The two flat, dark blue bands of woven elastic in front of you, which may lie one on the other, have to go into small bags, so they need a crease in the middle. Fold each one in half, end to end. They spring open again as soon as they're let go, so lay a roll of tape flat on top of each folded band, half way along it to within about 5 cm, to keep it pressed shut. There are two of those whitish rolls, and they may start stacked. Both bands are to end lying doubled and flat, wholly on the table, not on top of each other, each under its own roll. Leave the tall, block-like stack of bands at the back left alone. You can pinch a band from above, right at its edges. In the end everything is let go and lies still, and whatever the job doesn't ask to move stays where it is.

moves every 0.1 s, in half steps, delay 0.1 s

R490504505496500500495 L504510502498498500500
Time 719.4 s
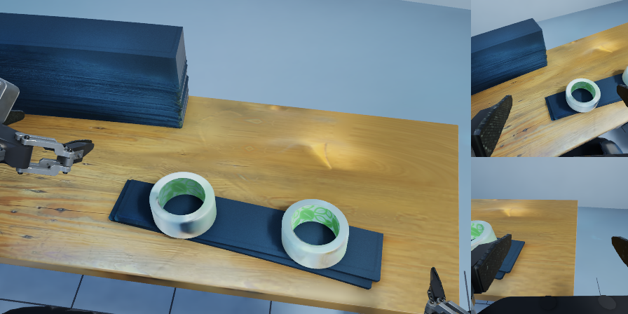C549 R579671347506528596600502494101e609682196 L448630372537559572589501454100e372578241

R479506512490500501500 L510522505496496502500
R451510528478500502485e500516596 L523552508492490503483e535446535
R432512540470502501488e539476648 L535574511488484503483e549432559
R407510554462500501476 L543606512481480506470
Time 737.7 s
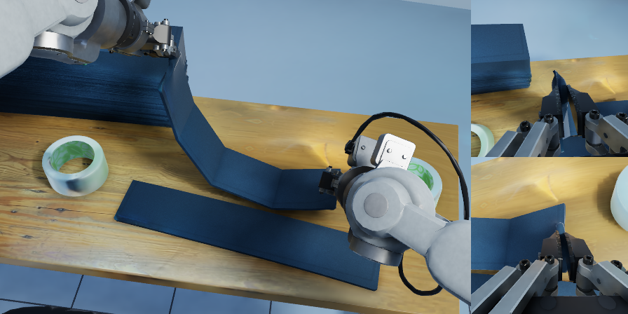C549 R541686396498575566595522478008e607622279 L479637419532575558595477477009e415566294

R472518546505500516492 L568512524497500484492
R474526540503500516492 L567522520497500486492e509546537
R475526530503502514492 L561534509497498488492e497552534
R476526520503502512492 L562540499497500486492
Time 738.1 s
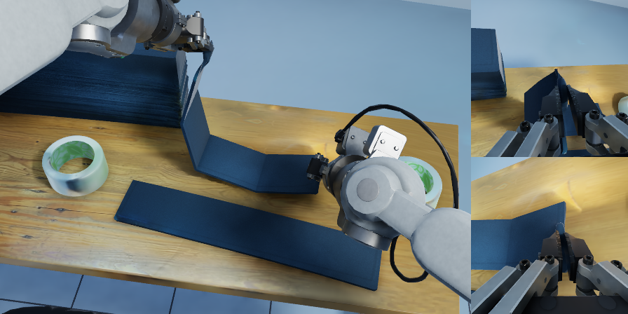C549 R536690405490572568592533479008e603627282 L492640423539573557592468478009e419571300

R475528512503500510492 L561548493497500486492
R479526508501500510492 L557554491497500488492
R482526504501498510492 L558558485497502492492e494554526
R482522502501498510492e496530496 L554558485497502492492e490562527
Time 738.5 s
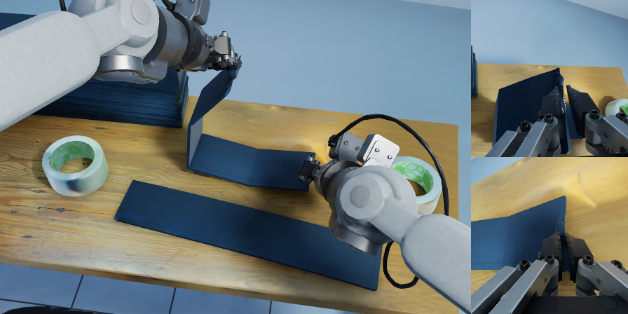C549 R532695408484570570589541479008e601632283 L504650422545570556589460478009e420579305

R486520501501500506492e498528496 L556558485497500490492
R488514499501500506492 L553558487499500494492
R488510501501500506492 L556560485498502496492e508552523
R492506499501500506514 L554560485498502496492e506560525
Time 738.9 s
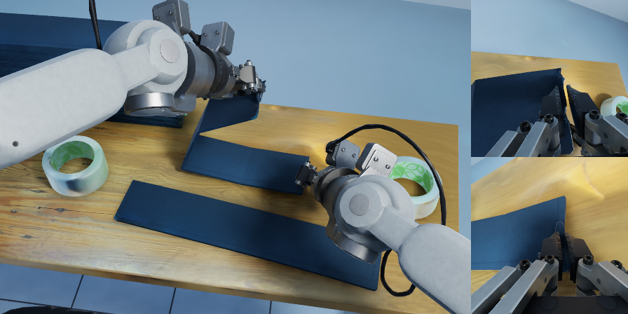C549 R530697408482569570587544479008e600635282 L513659420548568555587456479009e420587309

R494504499502500504512 L551560486499500494492
R496502498500498504510 L547560486
R513492491503500508500 L541570486497502494492
R531482485509502513500 L533576489495502490492e501572516
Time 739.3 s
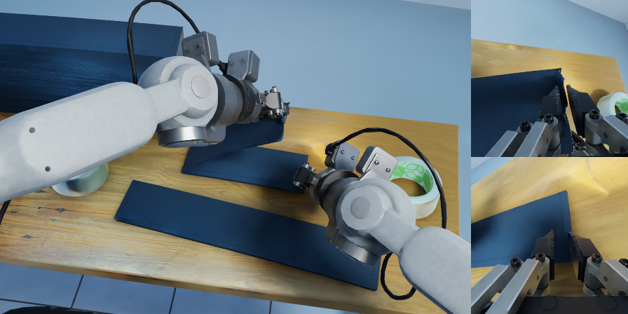C549 R530697408479567571585548480019e603636280 L524671417551566554585452479009e423598313

R540482479509504515500 L525576492495500488492e495580514
R524480476505502508481 L520578496497498492492
R512472477502500504481 L518578496
R501474484500498502489 L514560495
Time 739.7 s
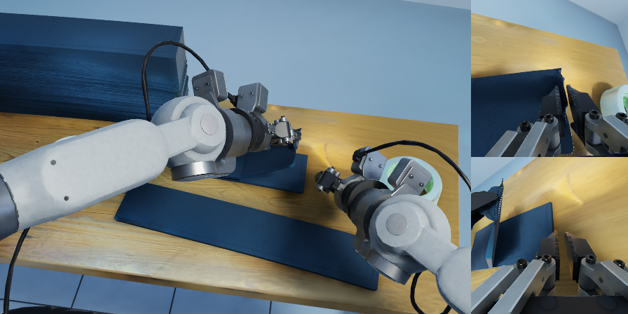C549 R537693404477563574582554480000e609637275 L528685416555564554582447479009e423609315

R485470493 L508554495e506542505
R466470497 L502552500e504544504
R439484507 L502540498
R431502514e457524530 L502522500
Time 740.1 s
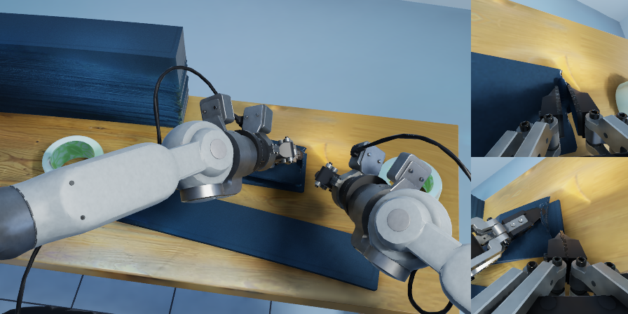C549 R531688404476563574582554481000e608636276 L529695416554565553583447480009e425615316

R437516512e455530528 L504510500
R467514507 L502508500
R492522505 L502506500
R504532504 L502506500
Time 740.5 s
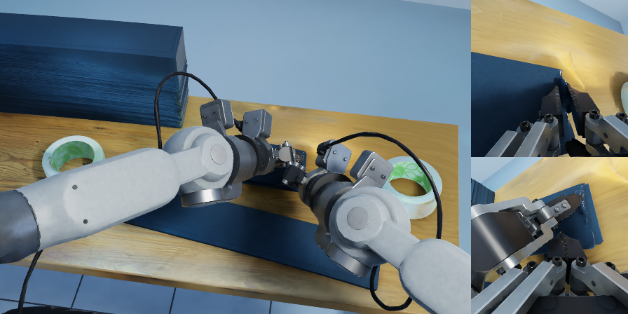C549 R523691405476562574582554481000e602639280 L529696416555565553582447480009e426616317

R502540500 L502508498
R498534498 L502506498
R498526500 L502506500
R498520500 L502506500e498514500
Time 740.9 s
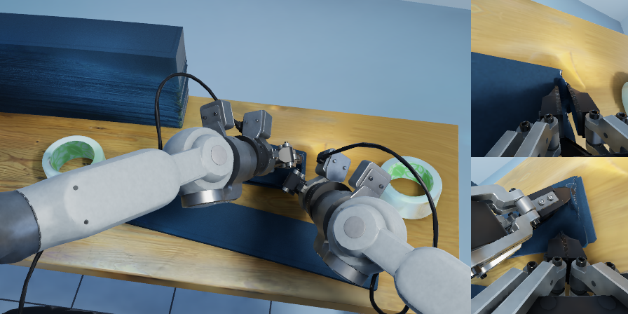C549 R523696405476562574582554481000e602641280 L529696416555565553582447480009e426617317

R500522498 L502504498e496514500
R500524498
R498526498 L502498500
R500528496 L502500500
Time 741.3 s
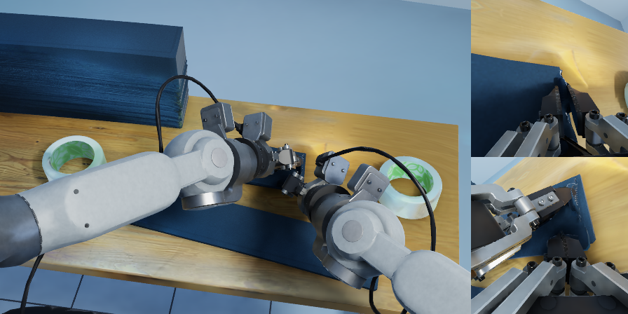C549 R523698406475562575581555482000e601642280 L529697416554565553583447480009e425618316

R503524494
R503522494 L502496498
R503520494 L502496500
R505520494 L504496498
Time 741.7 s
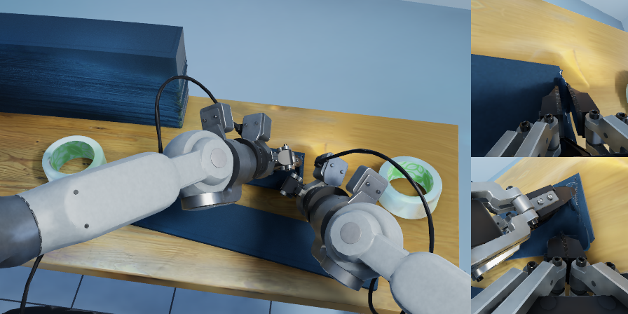C549 R522698406475561575581555482000e601643280 L529698416554565553583447480009e425618316

R505520494
R505520494
R505522492
R505522492
R503520492
R503522492
R503522492
R505522492
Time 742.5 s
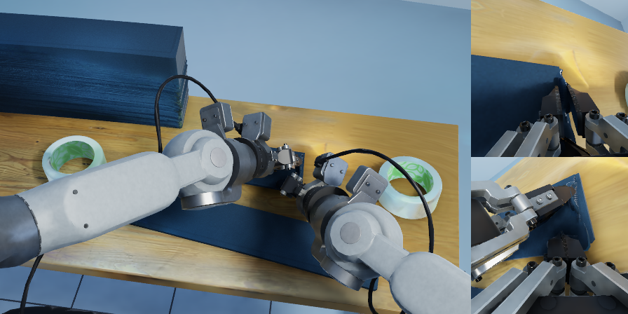C549 R522698406475561575581555482000e601643280 L529697416554565553583447480009e425618316

R505522492
R503522492
R503522492
R503520492
R503520492
R503520492
R503520492
R503520492
R503520492 L500500500500500500516
R503520492 L500500500500500500516
R503520494 L498502502500500500513
R503520494 L488510505
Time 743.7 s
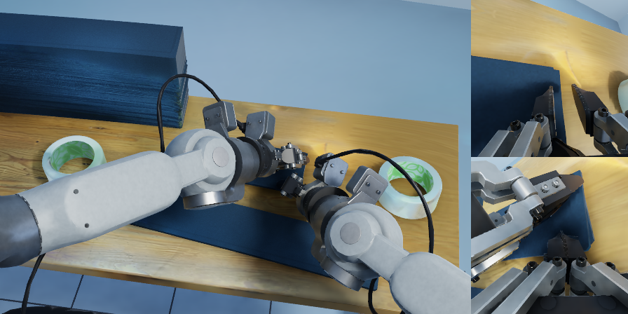C549 R522699406475561575581555482000e601643280 L531696415556564553582446479022e425618316

R503518494 L488510505
R503518494 L492508503
R503518494 L494506501
R503518494 L488496499
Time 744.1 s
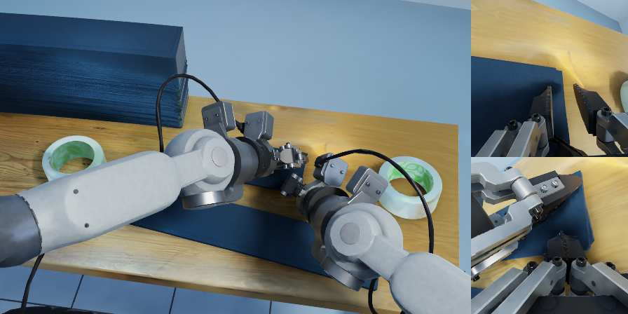C549 R522699406475561575581555482000e601643280 L530696416555564553582447479023e425618316

R503518494 L480488496
R503518494 L461464493500500500505
R503518494 L447446487500500500505
R503518494 L423448489501498506507
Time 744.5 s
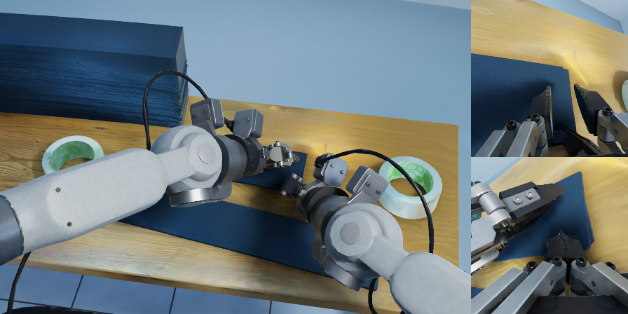C549 R522699406475561575581555482000e601643280 L522692415554565553583447480027e418615314

R503518494 L409462486501498510500
R503518494 L395480487503498514505
R503518494 L384488490502498518500
R503518494 L383494488502498518500
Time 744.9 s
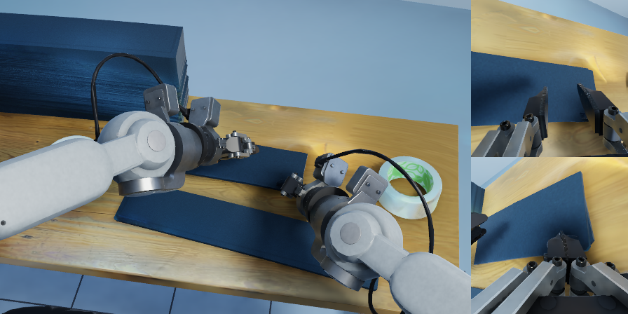C549 R522699406475561575581555482000e601643280 L504687413548569555587454482032e407610308

R503518494 L382490490504498518500
R503518492 L381492487502496518500
R503518492 L383492488502496518500e456468458
R503518494 L384490490502498518506e460468458
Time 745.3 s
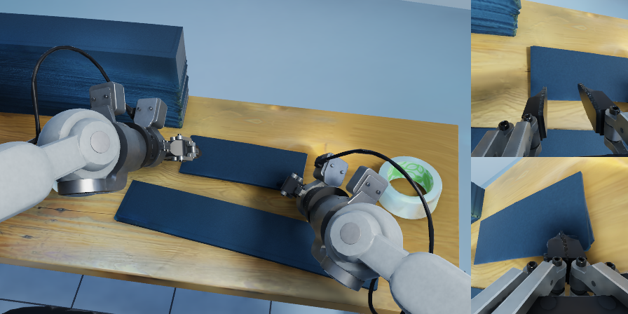C549 R522699406475561575581555482000e601643280 L479687411537574557593467483033e395606300

R503518494 L382492490502498520506
R503518494 L380492491502496518507
R503518492 L380492491502496518500
R503518492 L380492491502496518500
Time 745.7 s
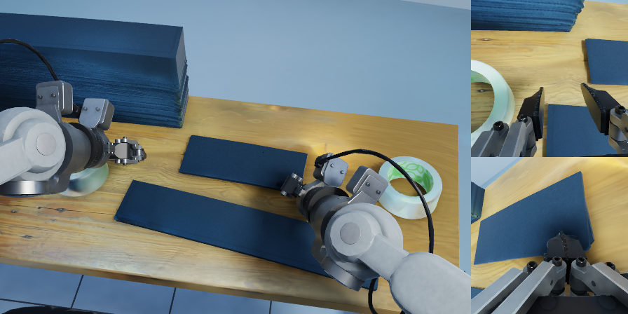C549 R522699406475561575581555482000e601643280 L454686409525577559597480485039e387601292

R503518494 L382492492502496518500e471478459
R503518494 L390492492503498516500e477474464
R503518494 L398492493503498516500
R503518492 L416494493503496512505
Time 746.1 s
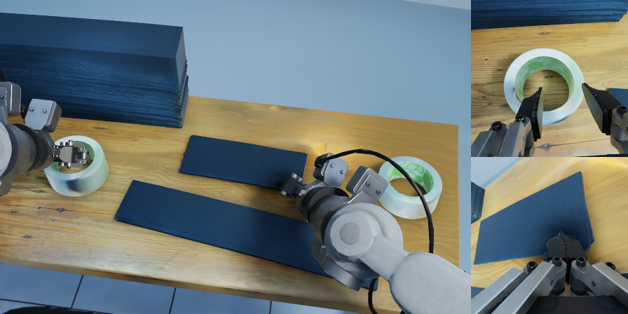C549 R522699406475561575581555482000e601643280 L428685407512579560599495487040e381598283

R503518492 L434494496501498510505
R503518494 L458494496501500506500e497482488
R503518494 L474494500502500504500e503478494
R503518492 L486496501
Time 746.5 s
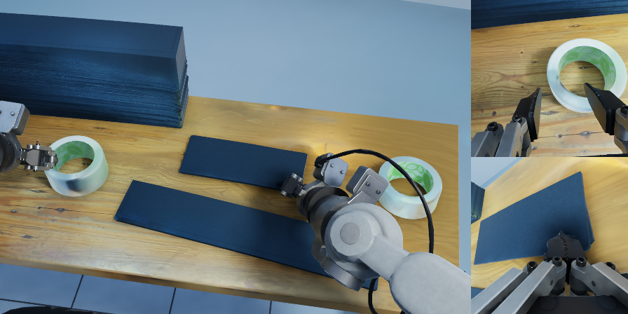C549 R522699406475561575581555482000e601643280 L418685406507579561599500488045e379597280

R503518492 L500496502
R503518494 L502494502
R503518494 L502494502
R503518492 L502496502
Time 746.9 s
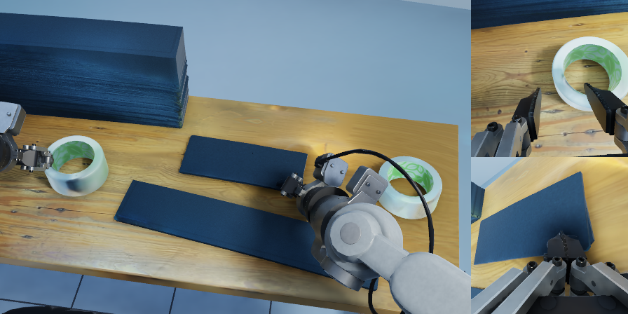C549 R522699406475561575581555482000e601643280 L418684407507579561599500488045e379596280

R503518492
R503518494
R503518494
R503518492
R503518492 L501506508
R503518494 L501514514
R503518494 L500532528
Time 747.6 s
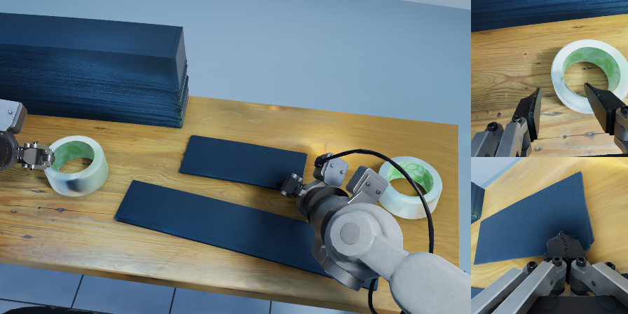C549 R522699406475561575581555482000e601643280 L418684408507579561599500488045e380596281

R503518492 L499546538
R503518492 L497546536e538494546
R503518494 L495538530e535494537
R503518494 L492526519
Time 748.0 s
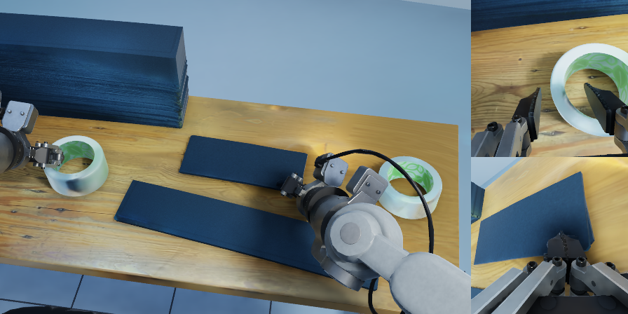C549 R522699406475561575581555482000e601643280 L419691414508579561599500487045e385596288

R503518492 L493520511
R503518492 L495512506500498500460
R503518494 L498506502500498498460
R503518494 L500502500500498498466
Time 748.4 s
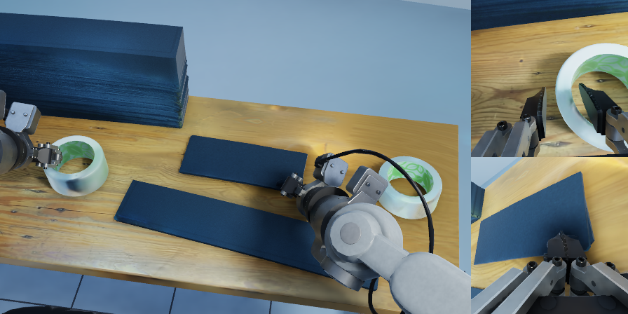C549 R522699406475561575581555482000e601643280 L418694417507579561599501488025e388596291

R503518492 L500502500500500500485
R503518492 L500502500500500500486
R503518494 L498502500500500500486
R503518494 L498502500500500500487
R503518492
R503518492
R503518494
R503518494
R503518492
R503518492
R503518494
R503518494
R503518492 L500488498
R503518492 L500478498
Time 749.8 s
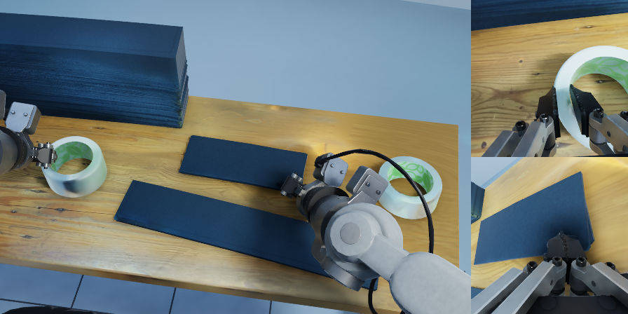C549 R522699406475561575581555482000e601643280 L418694417507579561599500488014e388596291

R503518494 L504454500
R503518494 L512436505
R503518492 L537444509e516464501
R503518492 L559460509e529464515
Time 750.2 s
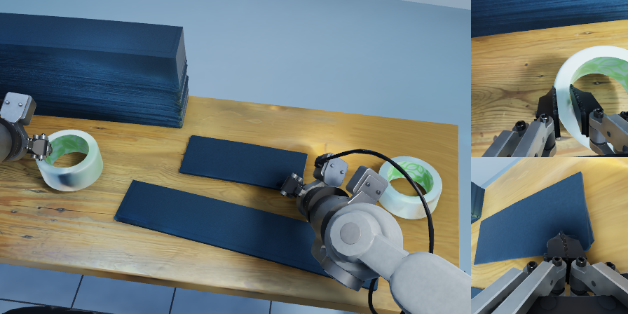C549 R522699406475561575581555482000e601643280 L419687416507579561599500489014e389593290

R503518494 L592480506
R503518494 L610488508
R503518492 L630492507
R503518492 L634494506
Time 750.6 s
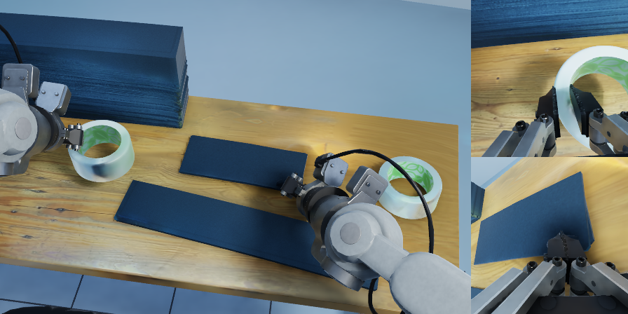C549 R522699406475561575581555482000e601643280 L438685418506579561599501489014e397588296

R503518494 L632494508e574480545
R503518494 L634496508e581482543
R503518492 L626494507
R503518492 L622494509
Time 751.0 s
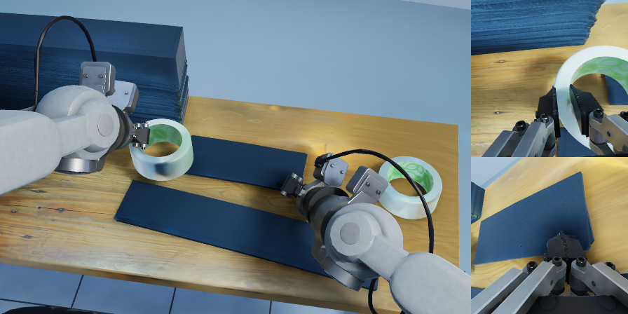C549 R522699406475561575581555482000e601643280 L461685418507579561599500488014e410586304

R503518494 L616492510
R503518494 L607492511
R503518492 L589492510
R503518492 L582494509
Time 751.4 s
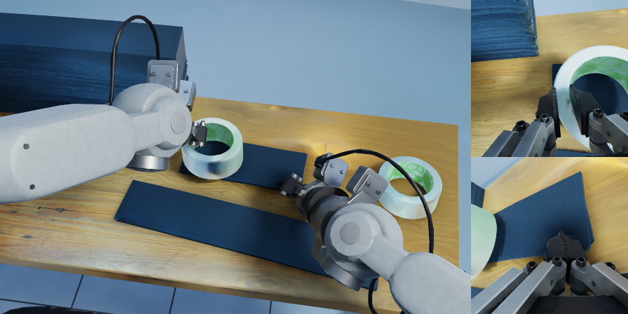C549 R522699406475561575581555482000e601643280 L482685419507579561599501488013e423587310

R503518494 L564506508e530532521
R503518494 L550518506e518542520
R503518492 L526530502
R503518492 L512530501
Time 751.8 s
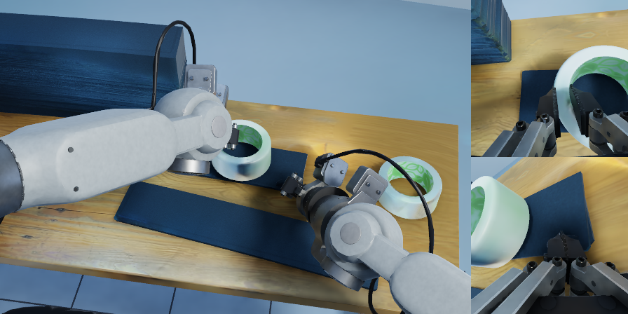C549 R522699406475561575581555482000e601643280 L493690420507579561599501488013e429593314

R503518494 L506518503
R503518492 L504510502
R503518492 L504504502500500500523e496516504
R503518492 L504504500500500500523e494514501
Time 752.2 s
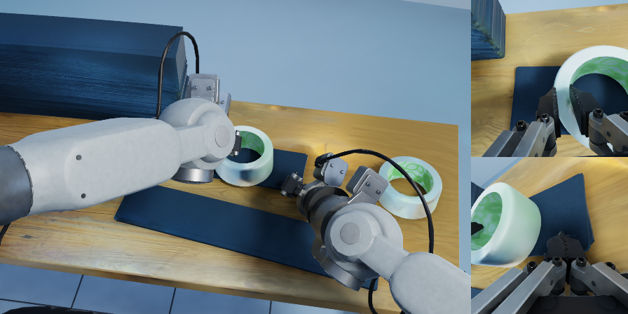C549 R522699406475561575581555482000e601643280 L494692421507579562599501488014e430595315

R503518492 L504502498498500498519
R503518492 L502496500500500500506
R503518492 L502494500
R503518492 L502496500
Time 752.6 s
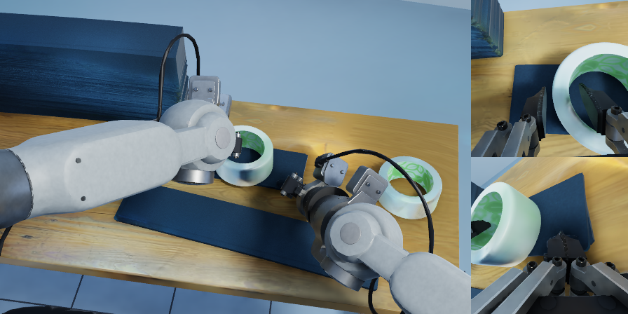C549 R522699406475561575581555482000e601643280 L494693421507579561599500488034e429597315

R503518492 L504496500
R503518492 L504496500
R503518492
R503518492
R503518492
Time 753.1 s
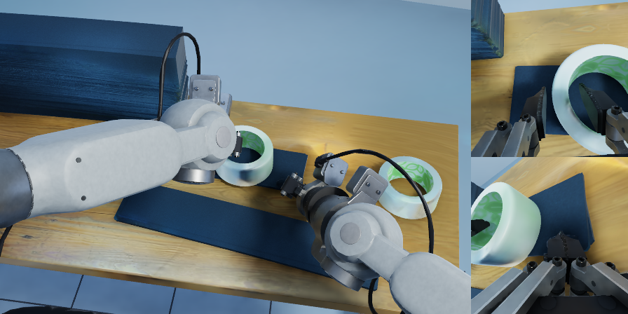C549 R522699406475561575581555482000e601643280 L494692421507579561599500488035e429595314

R503518492
R503518492
R503518492
R503518492
R503518492
R503498492 L499472492
R503478492 L498442482
R513462485 L496434482
R522446484500500498500 L496446482
R535456469499500490514 L476480476500504498500e451496484
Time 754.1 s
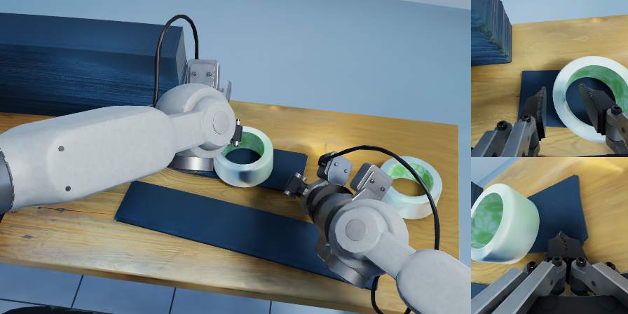C549 R526695403477564573582553479000e604640278 L493681418507579562599501489035e424591312

R540472455497500484509 L458500470500506498500e434506478
R556490437494500475515e539486471 L428526455498508498500
R567496426491500469509e539486467 L419534445498512496500
R569494422491500469517 L401538439500512496505
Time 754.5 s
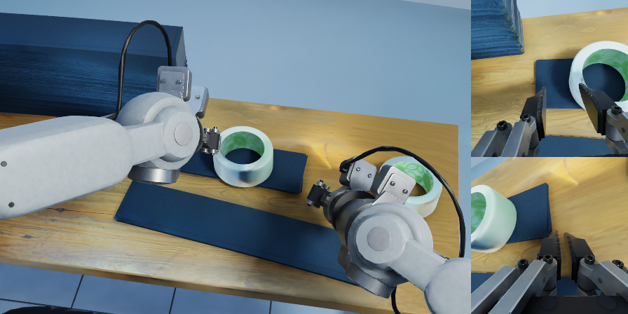C549 R537693393488570571589539476012e610636274 L484682412511578562599499484035e412592307

R567492424491500467512 L397540437500512496505
R562494429493500469516 L407540438498512496505
R554494436492500473511 L413536444498510496500
R545494448494500479511 L432528454500508498500
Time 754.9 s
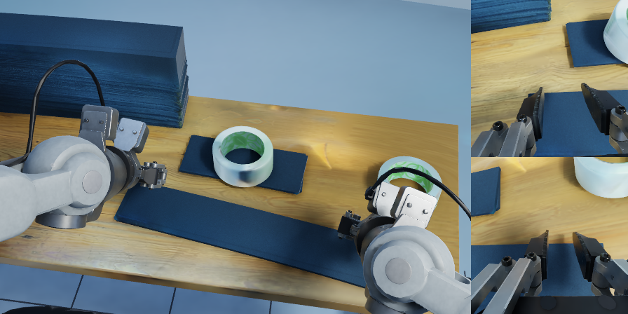C549 R551694378506576565595517472031e617632268 L464689401519577561597496475039e393594295

R534494461495500484507e516498481 L443524461500506498500e456506454
R522496474497498490506e511500487 L466516473e473500469
R510496483498498496500 L473512484
R505494492 L491506491
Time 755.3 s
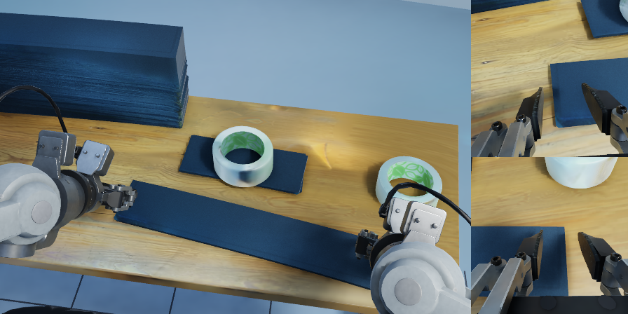C549 R558694371514577562596505472040e619631265 L454693395521576561596495472040e384596286

R500494498 L497504494
R498496502
R498496502
R498496502
R498496502
R498496502
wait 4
R498508502 L500512502
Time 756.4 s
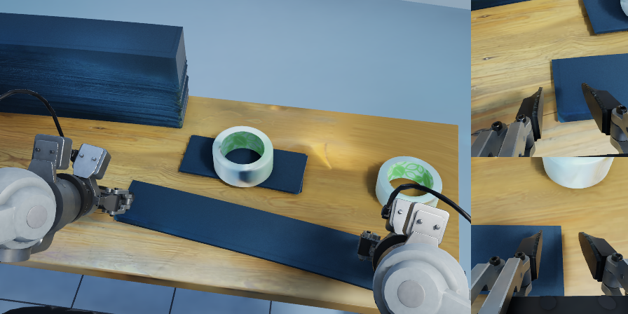C549 R559693371514577562596505472041e620631265 L453693394522576561596495472040e383597286

R498516504 L500520504
R502522502 L497524506
R504522502 L495520506
R504520502 L495518506
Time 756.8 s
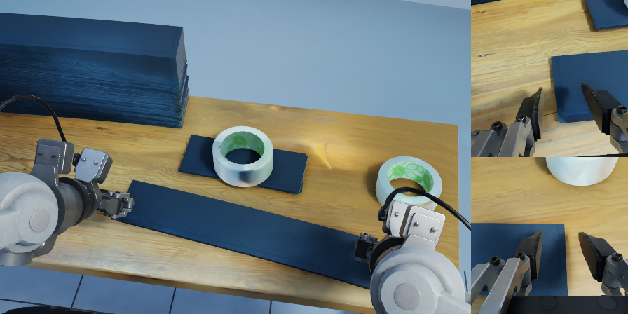C549 R558695371514577563596505473041e620631265 L453696395522576561596495472040e384597287

R502518502 L498518504
R504514500 L498512504
R502512500 L498512504
R504514502 L498512504
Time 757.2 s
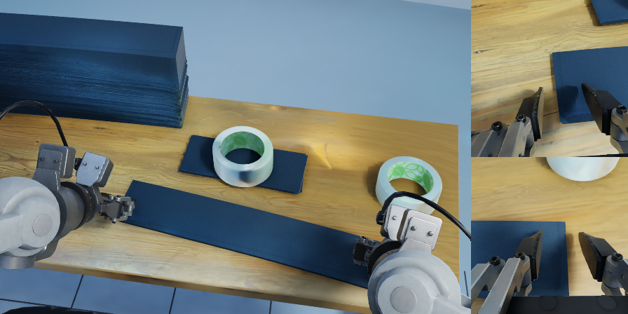C549 R558698371514577563596505473041e619632265 L453699395522576561596495472040e384598288

R504512500500502500460 L500510502500502500460
R504508500500502500460 L498504502500502500460
R502504500500502498470e500492502 L496502502500500500471
R502504500500502500490e500492502 L498502502500498500490
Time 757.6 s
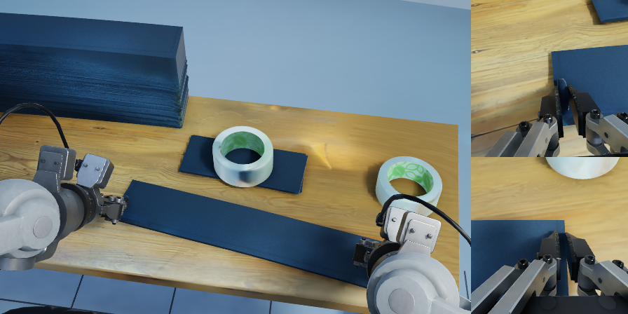C549 R558699371514577562596505472010e619633266 L453700395523576561595495471009e385598288

R502500500500500500491 L498502502500498500491
R502500500500500500492 L498502500500500500491
R504500500500500500491
hold
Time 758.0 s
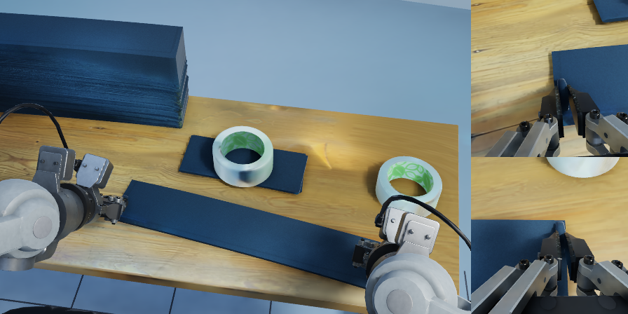C549 R558699371514577562596505472009e619632266 L453700396523576561596495471009e384598288

hold
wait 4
R502472500 L502496500
R502442500 L504492498
R502420504 L506488499
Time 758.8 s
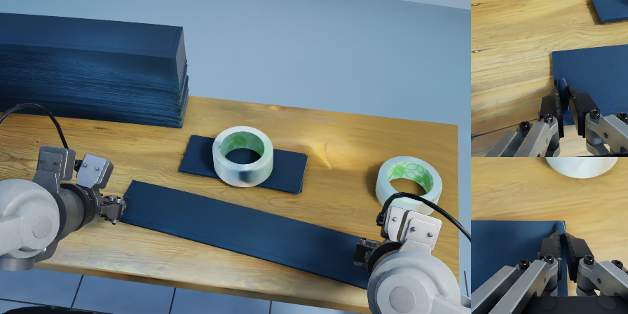C549 R558695371514577562596505472009e619630266 L453700395523576561595495471009e385598288

R502418504 L512484497
R502418504 L518484496500498500491
R501420506 L523484494
R499420506 L531488491
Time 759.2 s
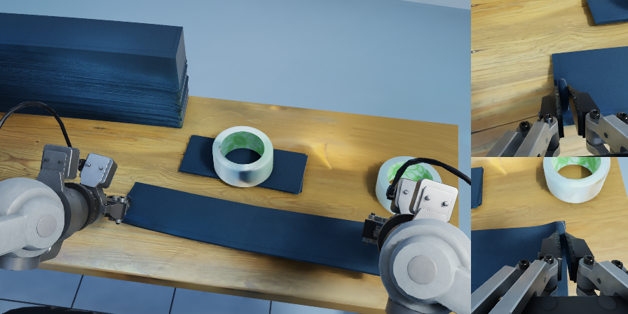C549 R559682371514577562596505472009e620624266 L455698394522577560596495472009e385598288

R499418506504498502492 L539490489500498498491
R497418508504496502492 L545492488
R495420508503496506492e505456492 L556494483499500494491
R491420509505498510492e505454492 L564496478497500490491
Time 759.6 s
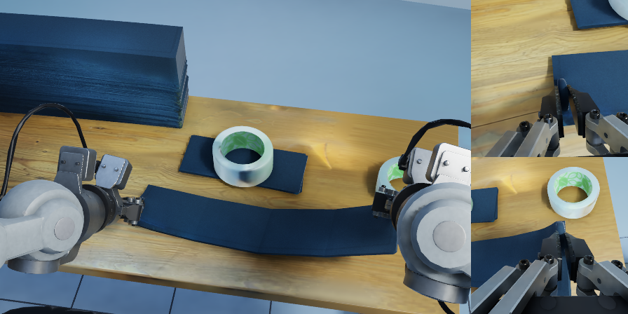C549 R559667372512577563596507473009e621618265 L462697392522577560596493473009e387597290

R495422510505498508492 L566496478499498490491
R487436509505496512492 L570496476497498488491
R481442508505496516492 L579498473495500486491
R483448509505498514492 L576496477497500484491
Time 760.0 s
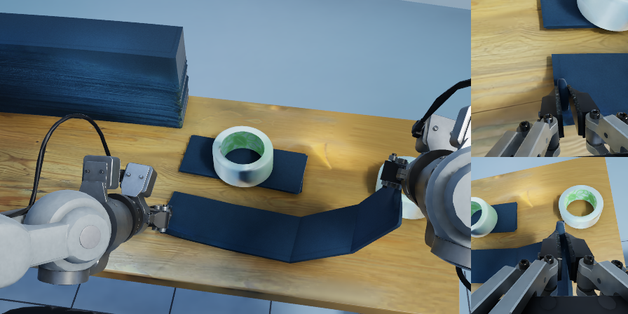C549 R557654373505576565596515475009e622612263 L474697388527576559596485476009e390597294

R475458510505498516492 L577498475497500484491
R467470509506498519492 L577500475496500482491e524500520
R469476507506498519492 L579498475496500482491e526498522
R459496508504498520492 L574502476496500482491
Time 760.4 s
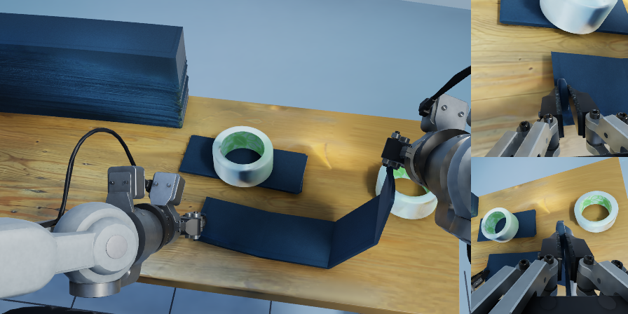C549 R553646375495574567593527477009e623612262 L489697384536573558593472477009e394599297

R449512510504498522492 L577504475494502479491
R445522509504498520492 L576506477494502479491
R443534509505498516492 L562504483496500482491
R439544509505498514492 L549504486497500486491
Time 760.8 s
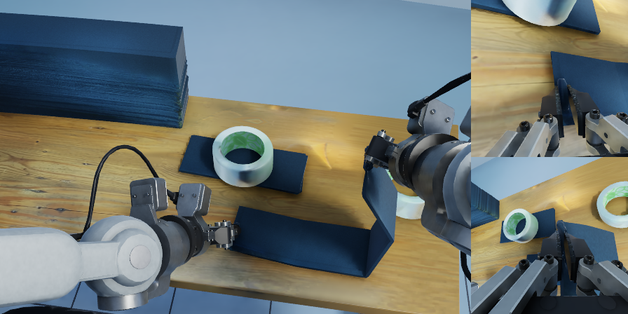C549 R543649378484569570588542478009e622617263 L504698379547569555588457479009e398602301

R437552509503498514492 L543504488497502486491
R439556507501496512492e480548522 L535502491497502488491
R441556509501496508492e478550524 L520502496497500492491
R443554509501498508492 L516500497499500492491
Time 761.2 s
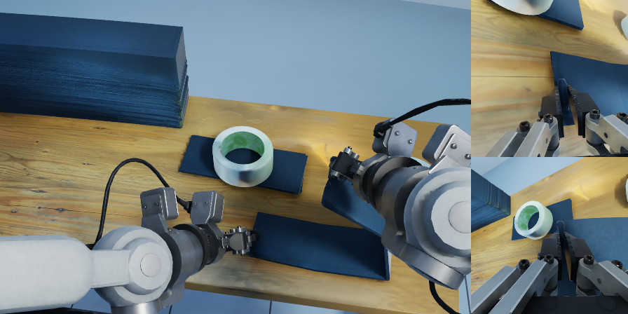C549 R534658380479566572585549480009e620623267 L509699378552567554585451480009e399605303

R443556509499500508492 L512500497499500494514
R447562507 L506500497498500496511
R447564505 L504498498500502498509
R453568504501498508492 L482492498501500492500
